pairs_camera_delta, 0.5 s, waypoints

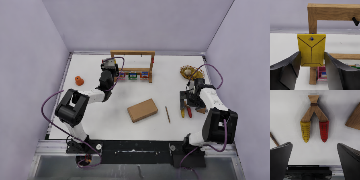R 347 114 977, 0 34 94, 100 4 -2, 90. L -152 -161 993, 0 -86 51, 100 0 0, 49. Camera 974, 1 -50 -87

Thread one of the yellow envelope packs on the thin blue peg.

R: position x=+0 y=+0 z=+0 rotation rx=+0.0 ry=+0.0 rz=+0.0 grip=+1 | L: position x=+0 y=+2 z=+4 rotation rx=-0.8 ry=+0.1 rz=+0.7 grip=-12
